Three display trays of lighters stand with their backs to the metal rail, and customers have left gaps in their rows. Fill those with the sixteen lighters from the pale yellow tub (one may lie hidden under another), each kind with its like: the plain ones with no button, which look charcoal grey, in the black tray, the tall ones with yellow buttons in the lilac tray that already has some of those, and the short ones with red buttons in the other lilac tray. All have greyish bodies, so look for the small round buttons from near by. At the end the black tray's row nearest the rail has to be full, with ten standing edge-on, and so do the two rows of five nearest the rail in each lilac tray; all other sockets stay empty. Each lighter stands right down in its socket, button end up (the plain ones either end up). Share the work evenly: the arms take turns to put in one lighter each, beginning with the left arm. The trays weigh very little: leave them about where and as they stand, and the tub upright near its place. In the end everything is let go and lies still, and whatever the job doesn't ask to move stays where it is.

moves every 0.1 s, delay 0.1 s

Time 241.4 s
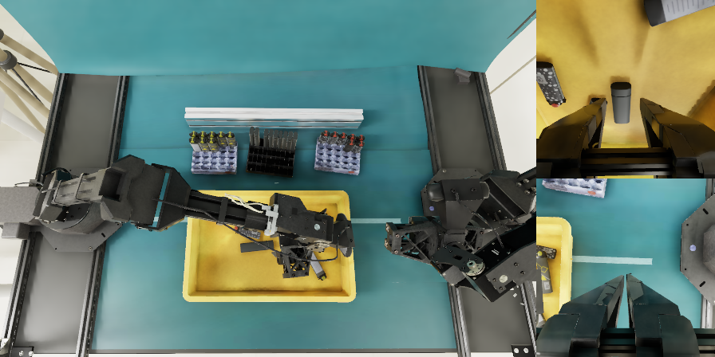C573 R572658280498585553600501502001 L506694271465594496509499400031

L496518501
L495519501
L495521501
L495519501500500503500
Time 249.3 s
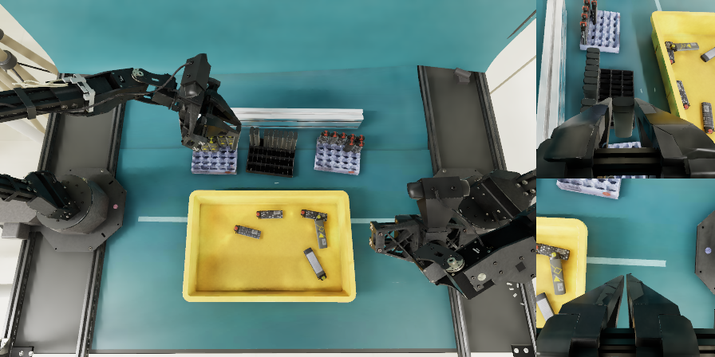C573 R563659281498585553600501503001 L487659329584552482487488402020

R470507506 L506503495502500497490
R471508505500501501500 L506503496503500497490
R466510506 L507503495504500496490
R460512508 L509503494504500496490
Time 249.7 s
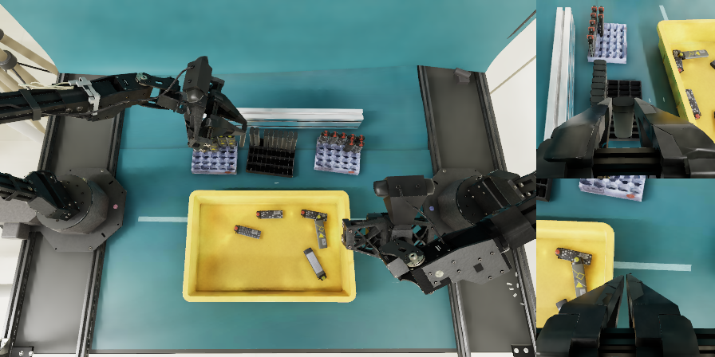C573 R550663283498585553600501503001 L490659330587547487487496401020

R471508507 L506504494502501498490
R471509506 L506505494502501497490
R466510507 L507505494504501496490
R459512509 L509506493504501495490
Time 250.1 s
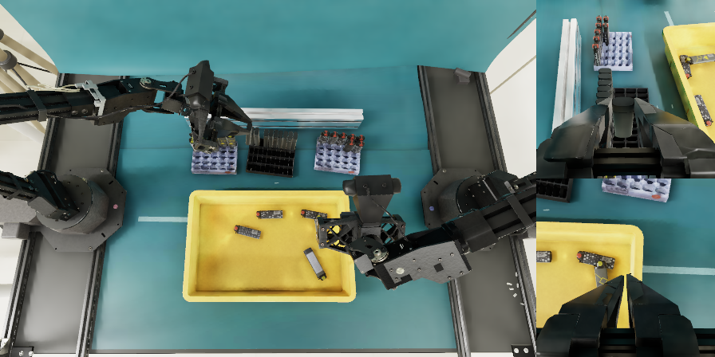C573 R540667284498585553600501503001 L493660330590543489487502401020

R470508508 L507505492502501497490
R471508507 L507505493502501497490
R466510507 L508506493503501496490
R460513508 L509507492504501496490
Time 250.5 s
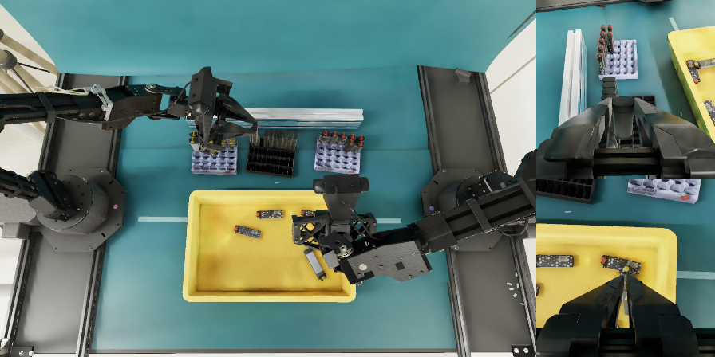C573 R529671286498585553600500503001 L496661330592538492487509401020

R471508507 L507505491502501497490
R471508507 L503503492
R467510507 L500503493
R464511508 L499503493
